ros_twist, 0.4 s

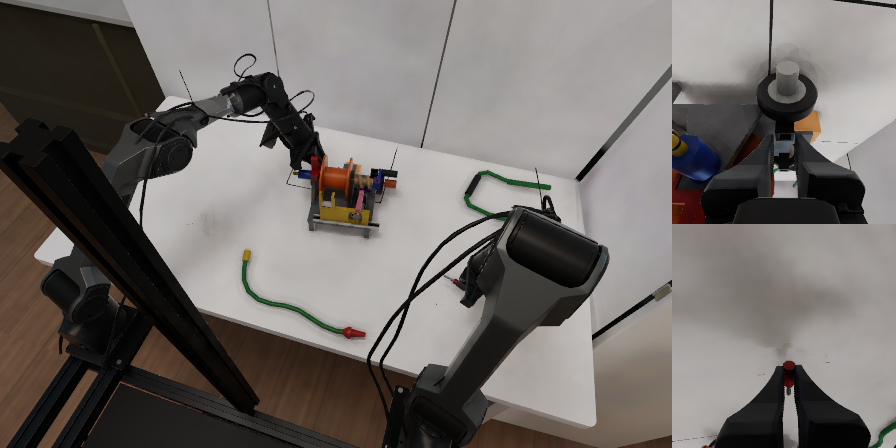R 282 -338 46, 5 25 -97, -96 27 2, 10. L 484 39 87, 7 -50 -86, 99 13 1, 18. Camera -159 -195 799, 55 16 -82, 29 -96 0

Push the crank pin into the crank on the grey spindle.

right_twist: {linear: {x: 0.023, y: 0.031, z: 0.056}, angular: {x: -0.32, y: -0.36, z: 0.52}}
right_gripper: {position: 0.000}
left_twist: {linear: {x: -0.001, y: 0.000, z: -0.001}, angular: {x: 0.00, y: 0.00, z: 0.00}}
left_gripper: {position: 0.000}
